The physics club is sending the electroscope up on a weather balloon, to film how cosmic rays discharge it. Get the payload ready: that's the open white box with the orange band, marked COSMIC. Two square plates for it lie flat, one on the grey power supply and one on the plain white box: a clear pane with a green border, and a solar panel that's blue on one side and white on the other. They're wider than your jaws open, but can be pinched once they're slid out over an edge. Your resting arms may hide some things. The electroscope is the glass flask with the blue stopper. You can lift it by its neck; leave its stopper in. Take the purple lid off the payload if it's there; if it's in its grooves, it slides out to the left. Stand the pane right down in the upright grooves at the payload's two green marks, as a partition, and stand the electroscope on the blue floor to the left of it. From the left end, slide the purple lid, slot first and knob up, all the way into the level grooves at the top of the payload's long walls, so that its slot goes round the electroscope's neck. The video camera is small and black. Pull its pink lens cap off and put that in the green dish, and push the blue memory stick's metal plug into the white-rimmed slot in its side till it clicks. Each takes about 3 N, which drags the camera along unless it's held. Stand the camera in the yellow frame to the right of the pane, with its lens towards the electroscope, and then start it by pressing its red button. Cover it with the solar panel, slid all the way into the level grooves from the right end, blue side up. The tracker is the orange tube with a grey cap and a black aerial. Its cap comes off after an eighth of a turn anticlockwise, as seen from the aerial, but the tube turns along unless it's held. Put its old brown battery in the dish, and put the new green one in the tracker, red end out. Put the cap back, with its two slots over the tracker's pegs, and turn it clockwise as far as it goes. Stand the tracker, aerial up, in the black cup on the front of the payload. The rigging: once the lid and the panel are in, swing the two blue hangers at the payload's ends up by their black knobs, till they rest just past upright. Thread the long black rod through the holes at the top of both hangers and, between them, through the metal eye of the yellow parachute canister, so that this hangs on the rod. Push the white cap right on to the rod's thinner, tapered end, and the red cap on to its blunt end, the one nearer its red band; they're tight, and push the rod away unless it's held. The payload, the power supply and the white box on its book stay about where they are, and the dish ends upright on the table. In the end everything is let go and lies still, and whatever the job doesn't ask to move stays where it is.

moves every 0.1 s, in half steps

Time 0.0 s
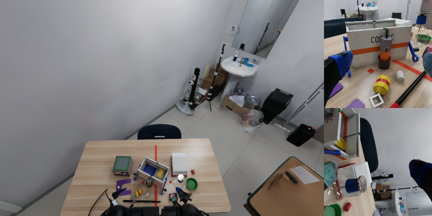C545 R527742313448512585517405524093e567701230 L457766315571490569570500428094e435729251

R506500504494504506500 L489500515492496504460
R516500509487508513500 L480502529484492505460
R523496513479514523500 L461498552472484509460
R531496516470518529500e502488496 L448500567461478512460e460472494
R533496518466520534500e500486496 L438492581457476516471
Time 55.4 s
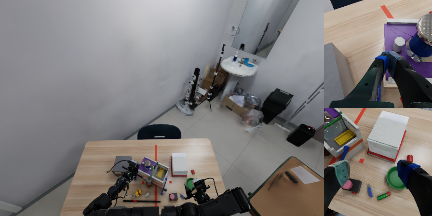C545 R552741327466553578592501539061e587662287 L465763364537550578590499457000e420720280

L494498504
L496498502
hold
hold
hold
hold
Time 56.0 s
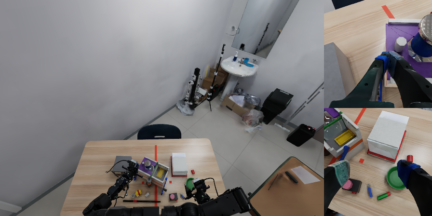C545 R552741327466553578592501539061e587664286 L464763364537550579591499458000e420719280

R490520497490502497514
R482538497480504495514
R462562494468508492508
R454584490457512488500e535610442
R443590487448514489500e523684395
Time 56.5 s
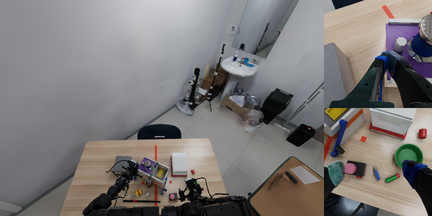C545 R545757323475576560594503535075e590679280 L464763364537550579591499458000e420719280

R440590495447518487500
R442596497443522481500
R432606492433524481500
R424604496441518487500e393668549
R438594505456512490500e398616543
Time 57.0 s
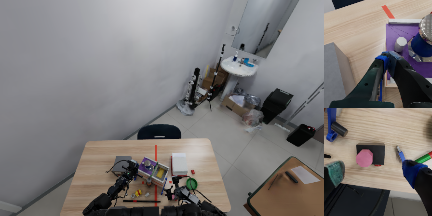C545 R533777321492596525598502522075e579719276 L464763364537550579591499458000e420719280

R476576499474510493500
R498558500490504495500
R506532500
R502512498e488510491
R500502498e490508491
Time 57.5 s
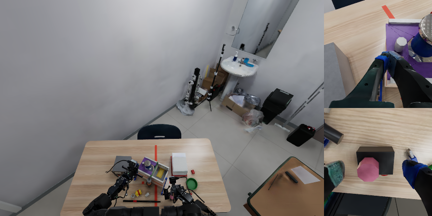C545 R529789321496599515598501518075e570728277 L464763364537550579591499458000e420719280

R500502496
R502502498
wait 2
R504516500
R506532498498502498500
R504540498
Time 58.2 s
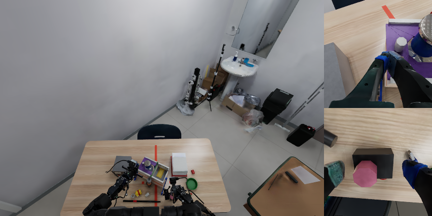C545 R530793322497599515599500517075e568729276 L464763364537550579591499458000e420719280

R502538500e473518485
R500534500e471518484
R500532498
R502520500
R502508500
